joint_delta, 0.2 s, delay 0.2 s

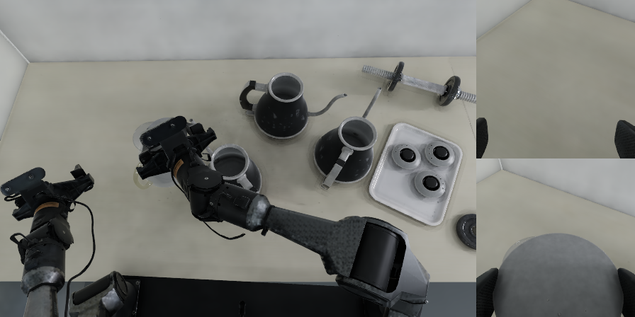R joints 68 113 -95 -57 33 72, 313 179 257, 70 50 -51, 56 -83 -2, 88. L joints 30 55 -19 -6 3 5, 238 441 180, 71 42 -57, 51 -86 0, 98. Camera 4 -2 869, 40 4 -92, 3 -100 -3

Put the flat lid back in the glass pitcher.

R527535445496545509486 L500500500500500500501
